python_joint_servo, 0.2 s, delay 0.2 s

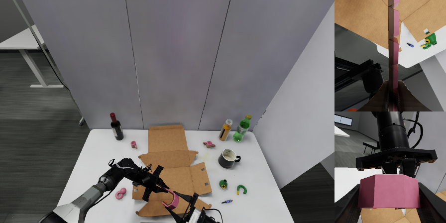R joints 75 80 -17 17 -60 -25, 152 13 250, 51 86 4, 83 -50 25, 55. L joints -26 84 -56 -52 61 -56, 210 44 213, -9 -73 -68, 84 -41 34, 8. Camera -46 32 945, 71 2 -71, 3 -100 1
right.servo_j([1.307, 1.400, -0.305, 0.304, -1.040, -0.438])
right.gripper.move(0.055)
left.servo_j([-0.454, 1.462, -0.977, -0.916, 1.066, -0.974])
left.gripper.move(0.008)

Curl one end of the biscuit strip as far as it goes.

right.servo_j([1.205, 1.391, -0.362, 0.457, -1.023, -0.248])
right.gripper.move(0.049)
left.servo_j([-0.479, 1.583, -1.118, -0.965, 0.967, -1.023])
left.gripper.move(0.000)
